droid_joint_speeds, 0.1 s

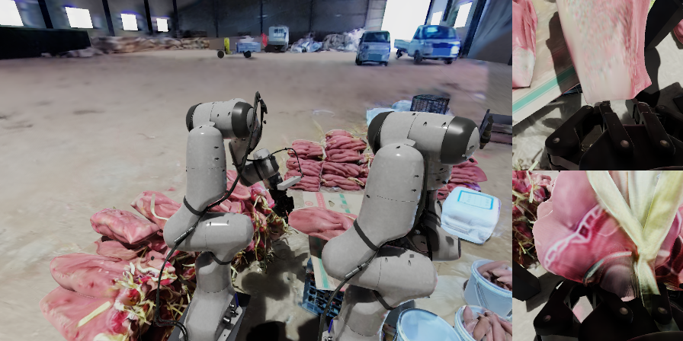R joints -1 11 -33 -155 73 110 30, 355 -235 132, 33 80 -50, 84 -49 -23, 63. L joints 18 16 -25 -132 -33 127 -50, 442 51 145, -28 -50 -82, -90 43 5, 33. Camera -520 -73 883, 86 25 -45, 28 -96 0

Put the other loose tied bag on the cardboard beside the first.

[-0.19, 0.43, -0.02, 0.31, -0.08, -0.22, -0.16, 0.29, -0.11, 0.23, 0.00, 0.03, 0.06, 0.28, -0.04, 0.62]
